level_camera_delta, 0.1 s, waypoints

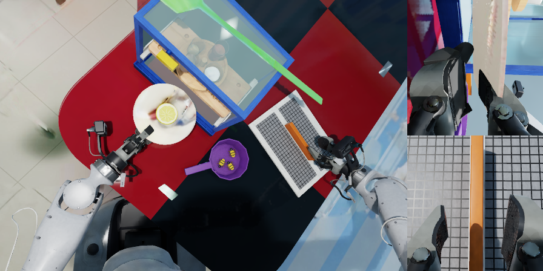R 560 756 60, -47 61 63, 80 0 60, 44. L 12 765 96, 69 5 72, 3 -100 4, 4. Camera 846, 22 97 11, 97 -22 0

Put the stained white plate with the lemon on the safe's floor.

R499500500500500500499 L531506544500497500496
